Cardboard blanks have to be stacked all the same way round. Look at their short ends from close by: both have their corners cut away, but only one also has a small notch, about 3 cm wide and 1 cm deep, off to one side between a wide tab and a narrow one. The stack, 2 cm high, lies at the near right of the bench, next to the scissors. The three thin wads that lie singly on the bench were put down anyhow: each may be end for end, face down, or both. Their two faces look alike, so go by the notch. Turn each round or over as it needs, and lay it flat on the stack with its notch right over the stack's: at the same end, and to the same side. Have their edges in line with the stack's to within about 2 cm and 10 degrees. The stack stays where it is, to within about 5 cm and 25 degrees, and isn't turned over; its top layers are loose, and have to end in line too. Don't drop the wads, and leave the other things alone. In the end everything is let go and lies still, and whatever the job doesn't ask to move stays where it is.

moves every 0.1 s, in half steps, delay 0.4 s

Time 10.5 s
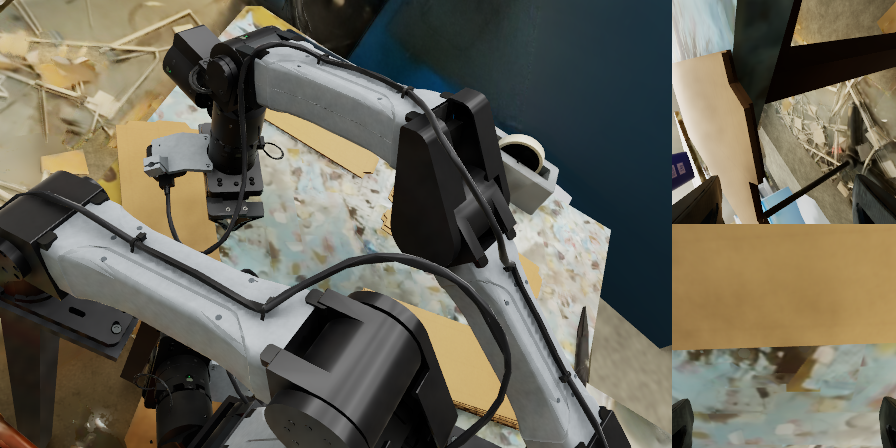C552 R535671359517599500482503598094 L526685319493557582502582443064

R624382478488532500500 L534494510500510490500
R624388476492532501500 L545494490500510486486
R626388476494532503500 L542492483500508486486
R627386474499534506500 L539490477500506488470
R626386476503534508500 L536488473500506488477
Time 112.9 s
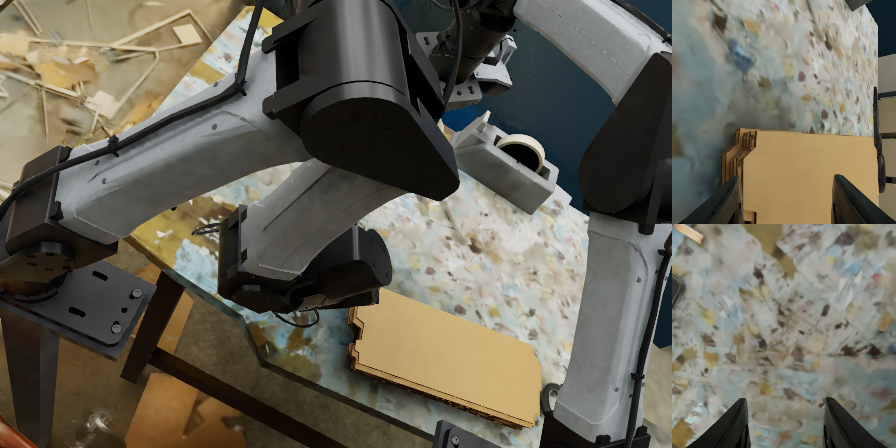C552 R590638392509598515534512407039 L578658333571555543565425488044

done
